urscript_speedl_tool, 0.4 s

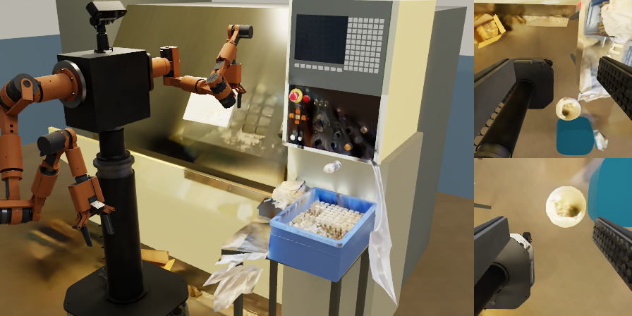R -413 712 1228, 22 97 -11, -56 4 -83, 72. L -25 489 2006, -1 100 0, 85 0 -53, 72. Base. Camera 992, 0 34 94, 100 0 0

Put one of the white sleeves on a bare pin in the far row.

speedl(in_tool([0.000, 0.000, 0.000, 0.00, 0.00, 0.00]), a=5) # right
rq_move(1) # right
speedl(in_tool([0.000, 0.000, 0.000, 0.00, 0.00, 0.00]), a=5) # left
rq_move(2) # left
set_base([0.034, -0.036, -0.094])
